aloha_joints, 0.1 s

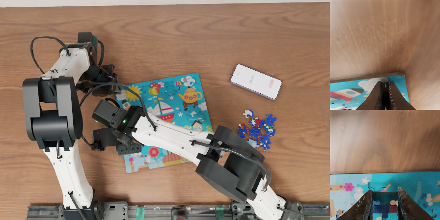R joints 61 125 93 -45 -6 -39, 215 168 56, 3 24 -97, 98 17 8, 26. L joints 2 128 89 -53 22 -83, 401 208 20, -2 -36 -93, 100 -7 0, 0. Camera 27 30 890, 33 1 -95, 0 -100 -2
[0.027, 2.240, 1.547, -0.923, 0.380, -1.455, 0.00, 1.072, 2.186, 1.632, -0.778, -0.098, -0.677, 0.28]

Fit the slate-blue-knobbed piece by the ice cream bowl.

[0.023, 2.257, 1.530, -0.923, 0.361, -1.451, 0.00, 1.074, 2.232, 1.620, -0.772, -0.099, -0.691, 0.23]
